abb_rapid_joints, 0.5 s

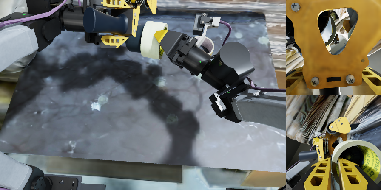R joints 31 101 43 65 -24 69, 369 -3 240, 56 82 11, 39 -14 -91, 11. L joints -10 100 73 -1 77 -109, 375 82 278, 3 -99 -11, 73 -5 68, 60. Camera 27 -7 663, 40 8 -92, 7 -100 -5
T_ROB_R: MoveAbsJ [31.4,101.3,43.3,65.1,-23.9,69.2], vmax, fine, tool0;
T_ROB_R: g_MoveTo 11.4;
T_ROB_L: MoveAbsJ [-9.9,99.7,72.5,-1.1,77.0,-109.2], vmax, fine, tool0;
T_ROB_L: g_MoveTo 60.4;

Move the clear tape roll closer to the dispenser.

T_ROB_R: MoveAbsJ [34.7,96.9,48.7,47.0,-17.3,62.6], vmax, fine, tool0;
T_ROB_R: g_MoveTo 0.0;
T_ROB_L: MoveAbsJ [-10.0,99.7,72.4,-1.4,76.2,-109.3], vmax, fine, tool0;
T_ROB_L: g_MoveTo 21.7;
